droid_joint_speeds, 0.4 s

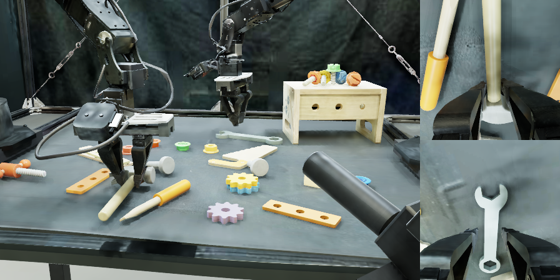R joints -27 29 -4 0 66 -9, 202 -55 46, -1 -3 -100, 96 -29 0, 28. L joints -24 22 14 0 54 67, -159 91 26, 0 -1 -100, 2 100 -1, 14. Camera -755 -118 270, 95 13 -27, 13 -99 0

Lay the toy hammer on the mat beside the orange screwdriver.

[0.00, 0.00, 0.00, 0.01, 0.00, -0.01, 0.56, 0.00, 0.00, 0.00, 0.00, -0.01, 0.00, 1.00]
